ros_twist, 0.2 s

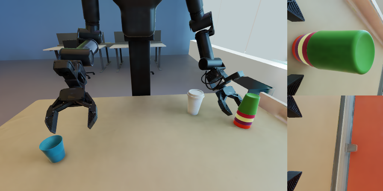R 484 -226 172, 81 12 -57, 15 -99 2, 103. L 238 508 39, 68 29 -67, 40 -92 1, 103. Camera 806 -2 466, -89 2 -45, 3 100 -3

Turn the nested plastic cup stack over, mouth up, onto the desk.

right_twist: {linear: {x: 0.000, y: 0.000, z: 0.000}, angular: {x: 0.00, y: 0.00, z: 0.00}}
right_gripper: {position: 0.103}
left_twist: {linear: {x: 0.054, y: 0.020, z: -0.046}, angular: {x: 0.00, y: 0.00, z: 0.00}}
left_gripper: {position: 0.103}
